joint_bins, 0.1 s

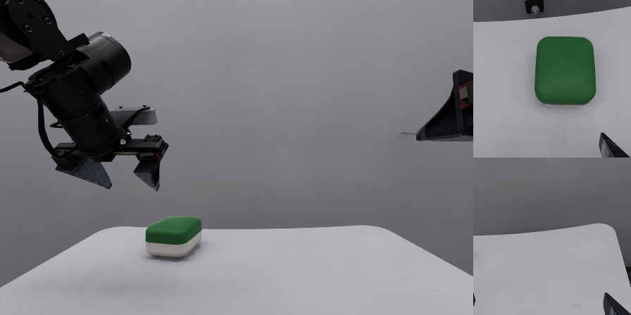R joints 14 5 2 -11 2 12, 237 -255 207, 94 18 -28, 13 -97 -20, 88. L joints -23 86 40 1 -9 -7, 363 174 148, 67 -13 -73, -20 -98 -1, 88. Camera -39 -6 203, 100 1 -3, 1 -100 -1

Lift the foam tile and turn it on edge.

128 128 128 128 128 128 255 127 141 145 115 129 127 255
